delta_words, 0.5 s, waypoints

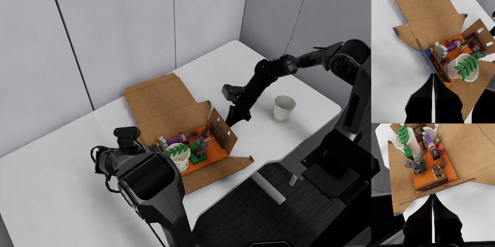R 152 800 675, -52 78 -35, -15 32 94, 0. L -123 799 530, 31 78 54, 95 -29 -13, 0. Camera 879, 0 76 64, 100 0 0

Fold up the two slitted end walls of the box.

R left 20 up 4 near 10 ccw 1 tipleft 1 L right 26 up 1 away 10 cw 1 tipright 2
